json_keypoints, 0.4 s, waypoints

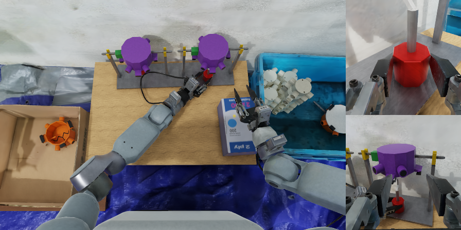R 465 -227 400, 95 28 -13, 28 -96 -1, 45. L 616 -138 202, 70 -69 -18, -70 -71 0, 42. Camera 143 1 1184, 28 1 -96, 0 -100 -2
{"right": {"points": [351.0, -260.1, 415.7, 456.1, -195.6, 400.4, 474.3, -257.6, 399.9]}, "left": {"points": [532.4, -55.4, 224.5, 594.5, -160.3, 202.3, 638.1, -116.2, 202.5]}}

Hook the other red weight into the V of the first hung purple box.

{"right": {"points": [351.0, -260.1, 415.7, 456.1, -195.3, 400.4, 474.4, -258.0, 399.9]}, "left": {"points": [544.3, -55.2, 229.8, 621.2, -145.2, 207.6, 635.3, -130.9, 207.7]}}
